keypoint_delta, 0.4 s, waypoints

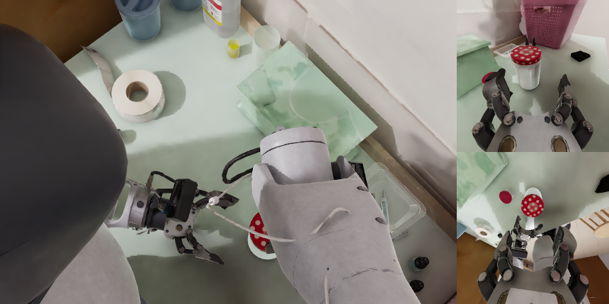R 78 866 168, 0 100 0, 16 0 -99, 87. L 3 1005 171, 97 7 -24, -24 0 -97, 97. Camera 1105, 0 95 30, 100 0 0

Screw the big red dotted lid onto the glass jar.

R500500499500500505502500496 L501496500500497496502497505
